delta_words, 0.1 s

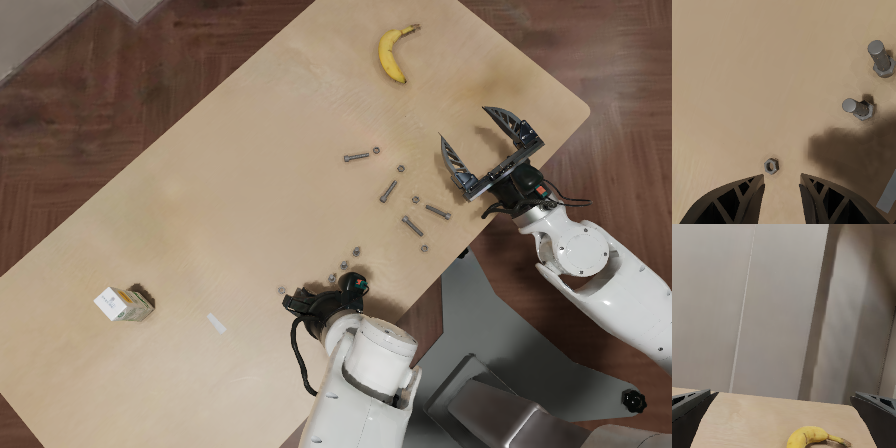R 206 710 323, -62 -11 78, 78 -16 60, 79. L -60 818 63, -39 83 40, 82 51 -25, 19. Camera 892, -1 97 23, 100 1 0

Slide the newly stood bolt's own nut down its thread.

L left 14 down 10 away 4 tipaway 8 ccw 22 tipright 11 open 1
